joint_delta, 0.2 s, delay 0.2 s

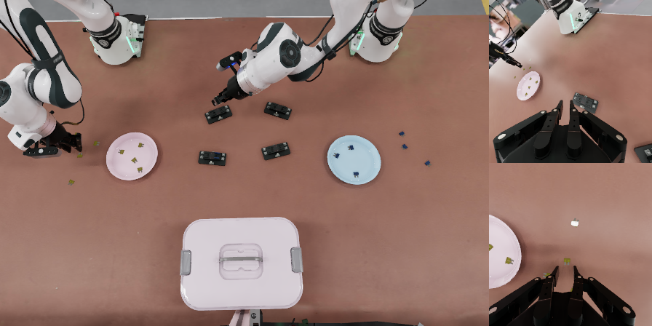R joints 6 12 -15 -146 8 157 -21, 449 -608 46, 1 0 -100, 10 -100 0, 35. L joints -20 31 -43 -120 -33 169 116, 317 -89 142, -11 -61 -79, -70 61 -37, 18. Camera 869 28 1034, -35 -3 -94, -1 100 -2

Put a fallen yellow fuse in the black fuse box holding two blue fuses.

R497528508509520516530499 L500500500500500500500499
